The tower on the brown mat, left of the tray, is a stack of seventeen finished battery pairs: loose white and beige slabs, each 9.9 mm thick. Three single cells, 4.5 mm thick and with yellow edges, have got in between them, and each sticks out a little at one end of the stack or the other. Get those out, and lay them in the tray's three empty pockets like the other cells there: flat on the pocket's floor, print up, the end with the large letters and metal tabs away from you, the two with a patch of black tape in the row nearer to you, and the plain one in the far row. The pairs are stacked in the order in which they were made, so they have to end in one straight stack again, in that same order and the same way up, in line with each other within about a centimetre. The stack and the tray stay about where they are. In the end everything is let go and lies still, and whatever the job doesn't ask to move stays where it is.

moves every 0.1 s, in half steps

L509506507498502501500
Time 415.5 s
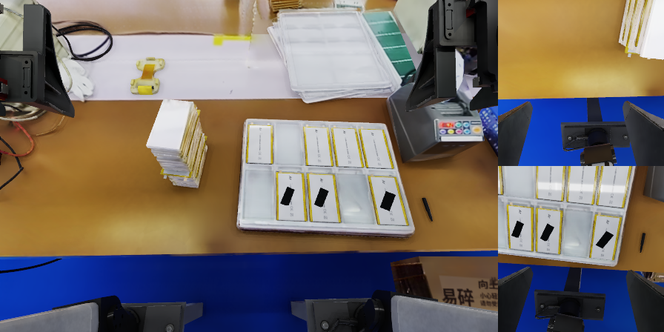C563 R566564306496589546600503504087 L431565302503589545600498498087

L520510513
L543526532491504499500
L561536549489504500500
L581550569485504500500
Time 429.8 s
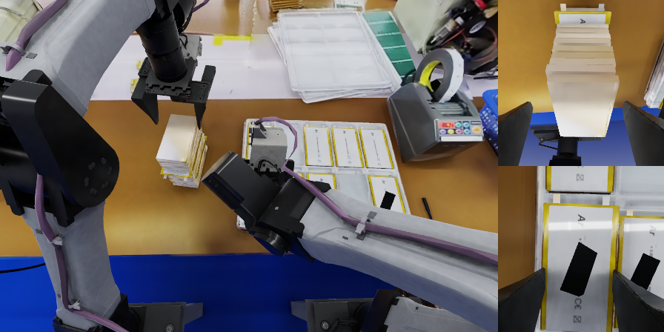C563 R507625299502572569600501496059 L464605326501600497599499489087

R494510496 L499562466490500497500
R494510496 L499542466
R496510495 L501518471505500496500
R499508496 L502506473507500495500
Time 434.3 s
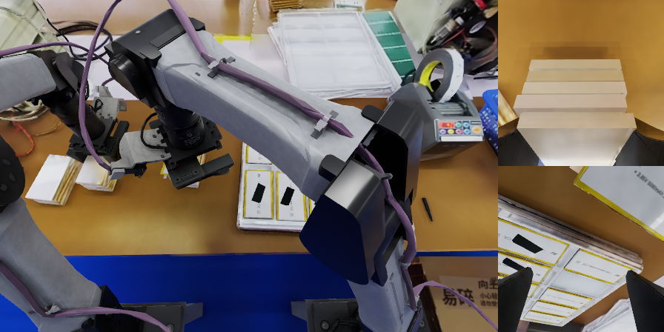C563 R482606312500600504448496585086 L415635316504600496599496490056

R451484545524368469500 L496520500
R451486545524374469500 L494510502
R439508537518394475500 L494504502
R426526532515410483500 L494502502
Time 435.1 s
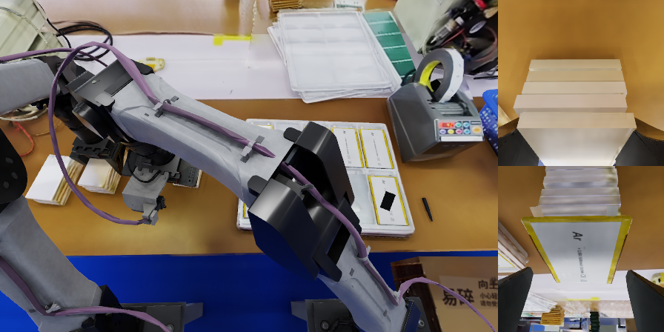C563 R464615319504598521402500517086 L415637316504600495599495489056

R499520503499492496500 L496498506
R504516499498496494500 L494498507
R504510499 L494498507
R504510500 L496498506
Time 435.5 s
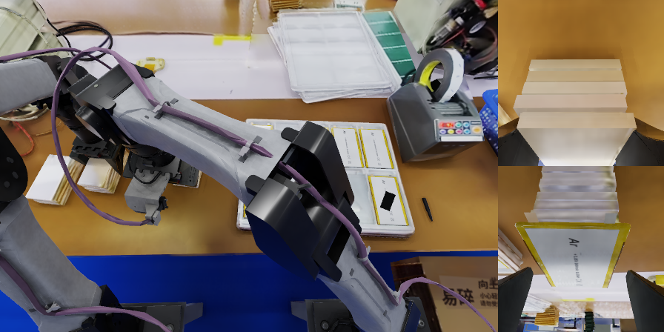C563 R463616319504598521401501515086 L414637316504600495599495488056

R504510499 L497498503
R504508499 L497498503
R504508499
R502508499
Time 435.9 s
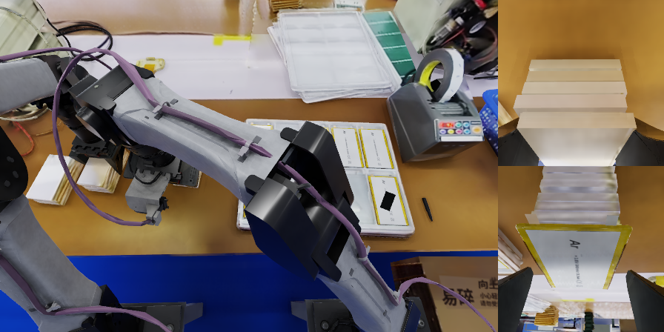C563 R463616319504598521401501515086 L414637316504600495599495488056

R502506499
R502504499
hold
hold
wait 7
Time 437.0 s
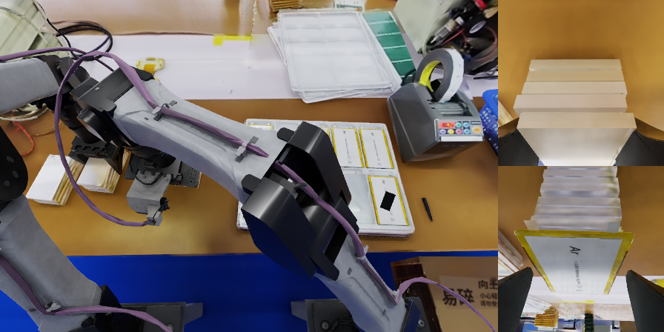C563 R463617319505598521401502515086 L414637316504600495599495488056

R500498500501500502460 L501500502
R500496500501500502460 L500502500
R502498499500500500476 L500502500500498500532
R500496500501500502487 L502502499500498500532
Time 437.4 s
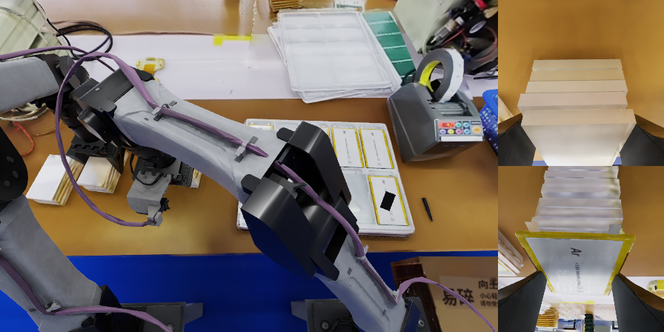C563 R464618319505598520401502515059 L414636317503600496599496488076

R500496500501500502487 L504504494499498498522
R500496500501500502487 L506508487
R500496500 L507510486
R500496500 L507510486
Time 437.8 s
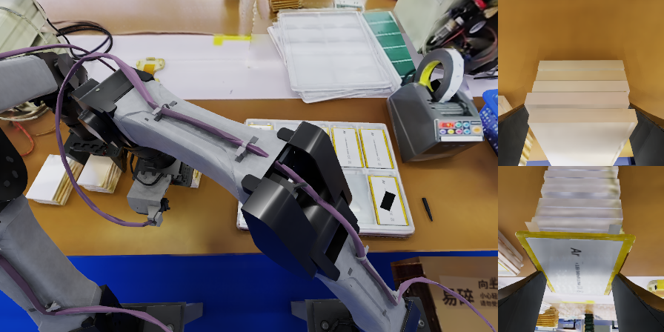C563 R464618319505598521401502515059 L413636318503600497599497489087

L507508486
L506508489
R500484500501500504490 L503506492
R500470500502500506490 L503502497
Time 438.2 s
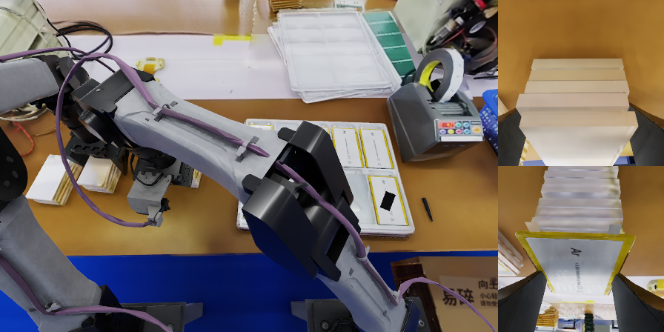C563 R464618319505598521401502514059 L414637316504600495599496489087

R503448501506504510490
R503426503509508516490
R523428510506532515490
R542442518503554514490
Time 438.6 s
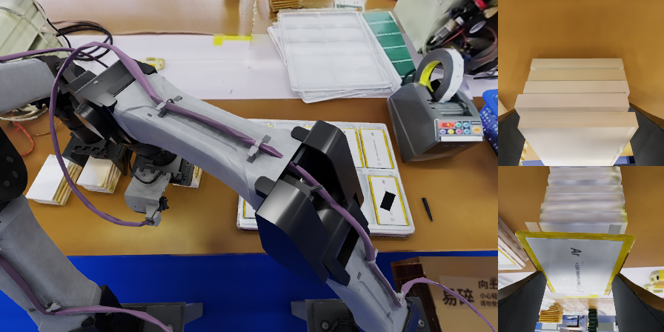C563 R466613318504598521402500519059 L414637316504600495599496489087

R562462525500588511490 L502486499
R579472537498616512490 L502474499
R590492542499636513490 L501436502
R592518536497646514490 L499400509
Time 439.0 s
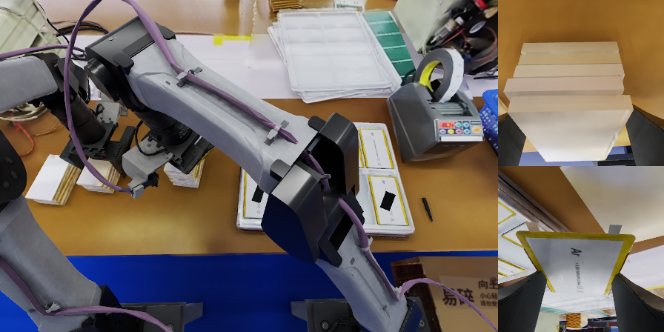C563 R480607322512598516425499566059 L415633313505599490599494489087

R593526528496650517490 L510378530510502504500
R586520522497652520490 L524378544515504505500
R583518519500654522490 L562408557512502504500
R578520516499654520490 L598436568510502503500
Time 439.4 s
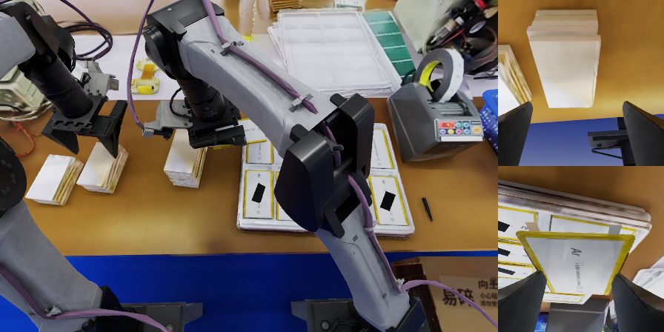C563 R497610327513599505490496599059 L419616319503600495599496489087

R574524512495654515490 L629456575
R574526507492652512490 L643476572
R570532509491652510490 L652496556496496500500
R569534511493652509490 L656502539496494500500
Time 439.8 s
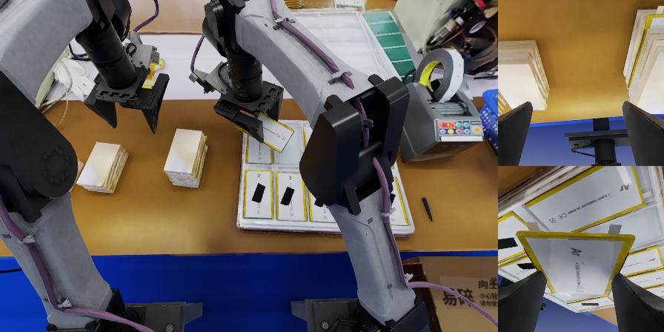C563 R512613330509600496561498579059 L442609329503600497599497485087

R568544507489652504490 L646504519497492499500
R562542510488650503490 L632506507498492501500
R548536511487628501490 L597510500496492501500
R534538510485608500490 L567514501496492501500
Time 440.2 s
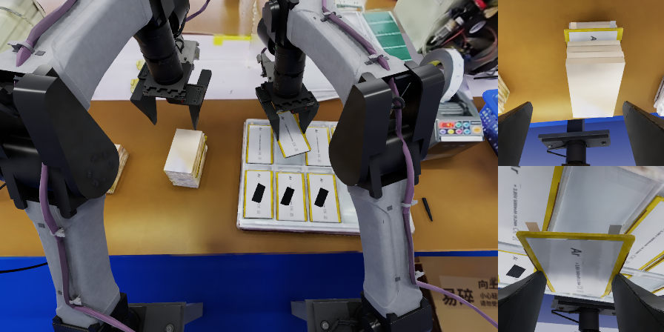C563 R525618332503599486598500521059 L462608329503600498599497486087

R511546506481574501490 L536516503496494501500
R496554501478546500490 L517514504
R487540501484526502490 L509514505
R486518508493516505490 L509514505
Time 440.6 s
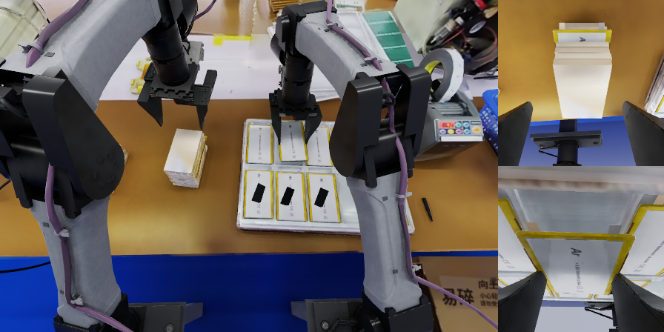C563 R527626331502597476600498499059 L464608329503600498599497489087

R487500512500510506490 L509514505
R490496513502508506490 L509514505
R493500509501508504490 L508512503
R493500509501508504490 L505506502
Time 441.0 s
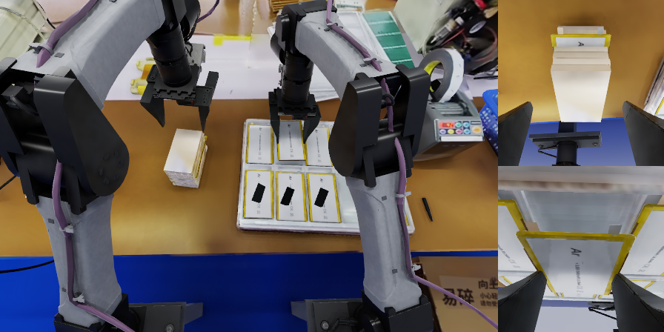C563 R526625331500597477600500497059 L465610330502600496599497489087

R497502508501506502490
R498504505
R501504502
R502504499
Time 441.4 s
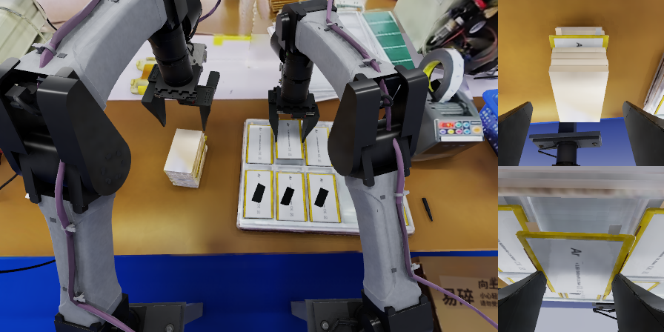C563 R525625332499597477600500495059 L465610330502600496599497488087

hold
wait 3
R502506499 L501512491
R504512499 L500522483
R506518498500502500490 L497542465
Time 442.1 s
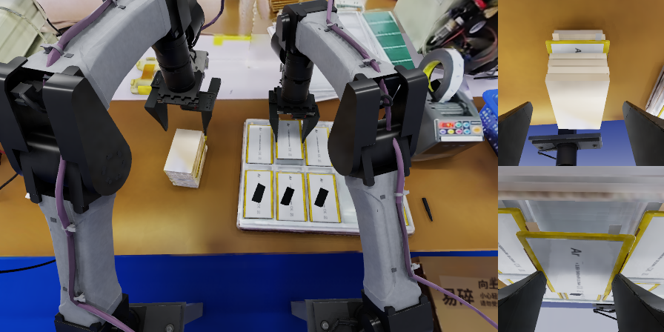C563 R526626332498597477600500495059 L466615329502600493599498488087

R507522495 L495540455
R506512493 L495530455
R502502495 L494528459506498498500
R500498496 L495524465
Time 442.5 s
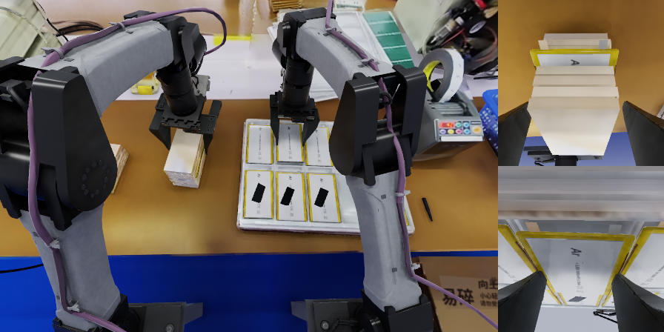C563 R526629332499597476600500494059 L465625323502600493599498488087

R500496496 L494520470
R500496496 L496502480
R500496496 L497486488506500500500
R499492498 L500478494508500499500
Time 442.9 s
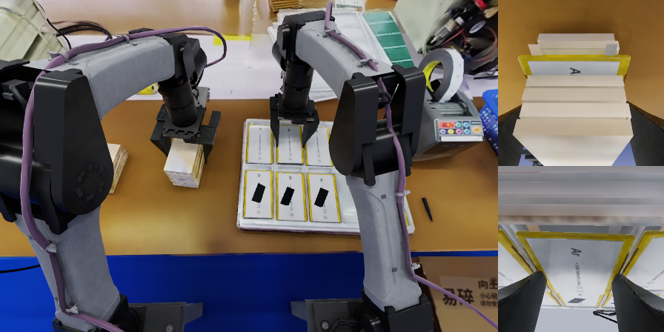C563 R526630331499597475600500494059 L464629320501600491599498488087

R498488501 L499478496508500499500
R498488501 L499480496507498497500
R499488503 L499482496507498497500
R499488503 L499482496506498498500
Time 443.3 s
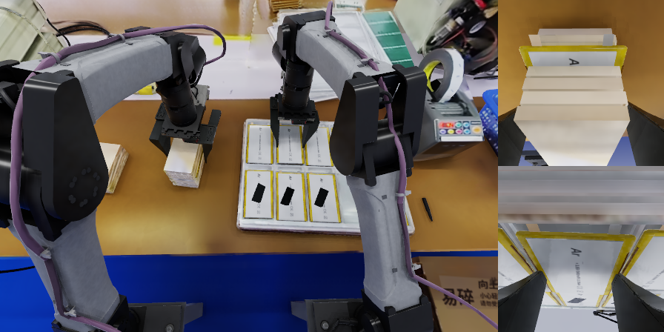C563 R526630331499597475600500494059 L465627320502600494599498488087

R499490503 L497490499
R498494501
L497504497
hold
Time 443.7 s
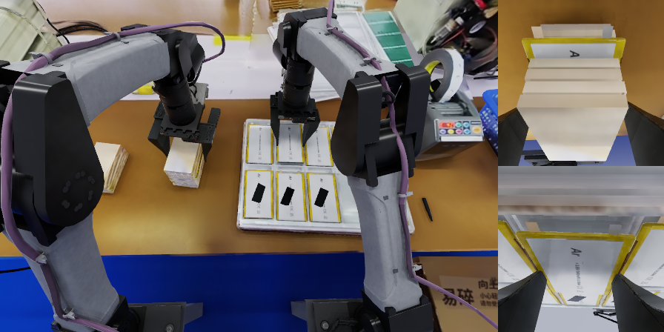C563 R526629332498597476600500494059 L464626320502600495599497488087

hold
hold
hold
R499500503 L501500502500500500460
R500500504 L501500502500500500460
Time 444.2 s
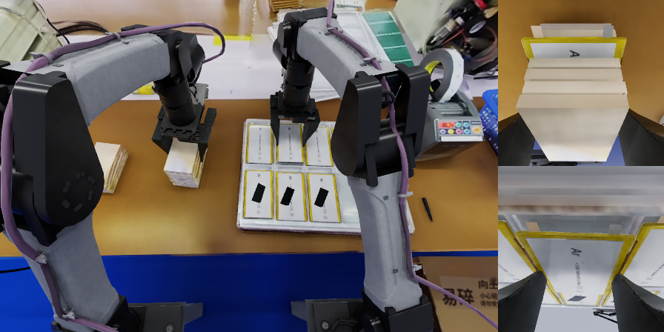C563 R526629332498597476600500494059 L464626320502600495599497488063

R498500505500500500517 L501500502500500500476
R499500507500500500517 L501500502500500500490
R499502507500500500513 L501500502500500500490
R500504504 L501500502500500500490
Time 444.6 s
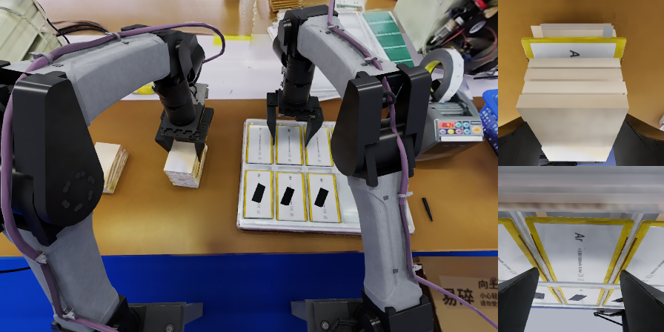C563 R526628332498597477600501494074 L464626320502600495599497488056

R499508503
R500510500
R500512500
R501514497
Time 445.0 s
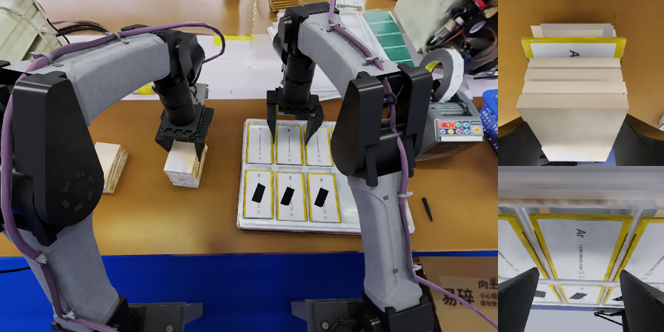C563 R526627333498598478600501494074 L464626320502600495599497488056

R500500500500500500500 L501488502504500499490
R498488501504500500500 L501478504508500499490
R473456498528498500512 L495454509516500496490
R449426492552498496512 L487430512522498496490
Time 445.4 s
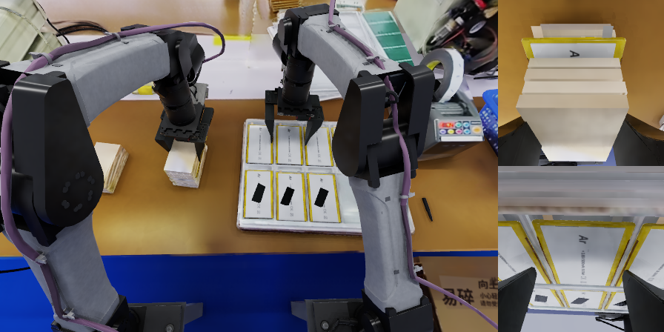C563 R524627333497599484600502493083 L465626320502600496599497488056

R413412477568500492507 L460428514520500496490
R387408465576502491500 L432434514516500496490
R371440457575508489500 L391452518508500499490
R374474449572516486500 L367460519501504502490
